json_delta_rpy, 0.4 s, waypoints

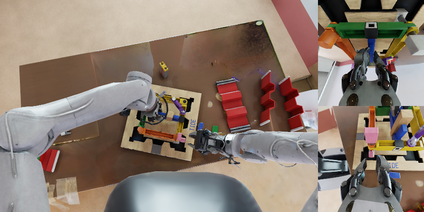R 323 -104 78, 12 84 -53, 99 -15 0, 27. L 421 27 108, -3 -26 -96, 99 -15 1, 10. Camera 190 16 1005, 28 1 -96, 4 -100 0

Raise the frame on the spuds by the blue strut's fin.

{"right": {"position": {"x": -0.4, "y": -6.3, "z": 6.2}, "rotation": {"roll": 0.2, "pitch": -0.1, "yaw": 0.0}}, "left": {"position": {"x": 0.0, "y": 1.3, "z": -0.6}, "rotation": {"roll": 0.5, "pitch": 0.3, "yaw": -0.3}, "grip": 0.00}}
